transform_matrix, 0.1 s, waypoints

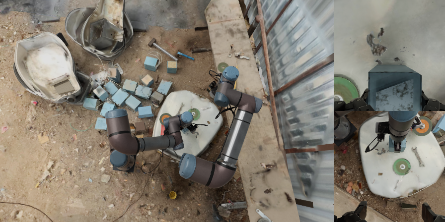R 446 -279 424, -1 0 -100, 71 71 -1, 88. L 319 -121 67, 5 -3 -100, -71 71 -6, 75. Camera -58 -27 1615, 30 4 -95, 13 -99 0
right matrix: -0.707 0.707 -0.007 0.446 0.707 0.707 -0.004 -0.279 0.002 -0.008 -1.000 0.424; gripper: 0.088
left matrix: -0.706 -0.707 0.053 0.319 -0.708 0.705 -0.027 -0.121 -0.019 -0.056 -0.998 0.067; gripper: 0.075

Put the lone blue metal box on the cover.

right matrix: -0.703 0.711 -0.012 0.446 0.711 0.703 -0.013 -0.279 -0.001 -0.018 -1.000 0.424; gripper: 0.087
left matrix: -0.704 -0.708 0.058 0.319 -0.710 0.704 -0.028 -0.121 -0.021 -0.060 -0.998 0.063; gripper: 0.034
